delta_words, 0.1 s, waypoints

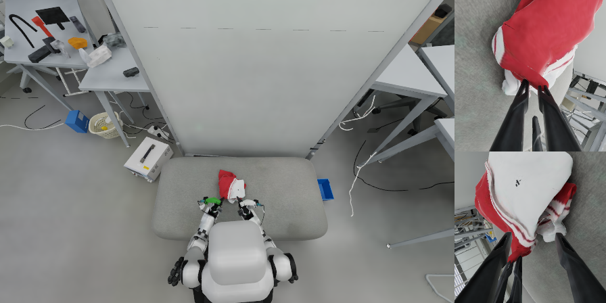R 49 1160 258, -30 66 69, 27 75 -60, 41. L -53 1163 272, 37 64 67, 31 -77 56, 9. Camera 1241, -2 89 46, 100 2 0

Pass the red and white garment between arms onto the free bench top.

R left 4 down 1 near 2 tipnear 1 L near 1 tipaway 0 close 9
